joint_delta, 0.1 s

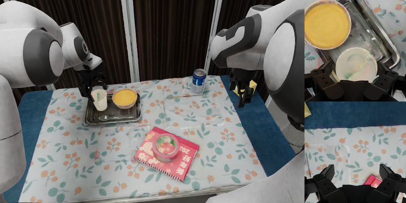R joints 0 -7 -12 -140 -2 133 32, 456 -347 208, 0 0 -100, -100 -4 0, 85. L joints -3 35 3 -99 -18 125 88, 634 201 86, -14 -22 -97, -84 54 -1, 85. Camera -125 -39 804, 70 0 -72, -3 -100 -3

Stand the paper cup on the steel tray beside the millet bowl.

R500500500500500500500501 L501417512472514444490501
